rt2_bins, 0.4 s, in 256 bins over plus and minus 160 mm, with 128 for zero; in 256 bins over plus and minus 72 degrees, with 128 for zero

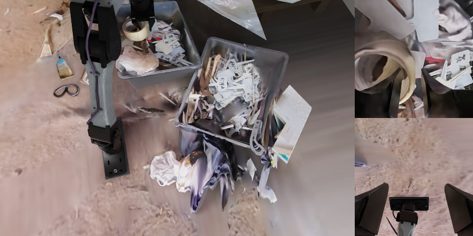R 277 -277 300, 45 0 -89, -2 -100 -2, 87. L 201 639 94, 3 25 -97, 99 -15 -1, 29. Camera 198 -13 772, 5 36 -93, 97 -22 -3

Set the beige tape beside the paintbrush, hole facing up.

0 128 128 128 128 128 128 0 128 128 128 128 128 128 167
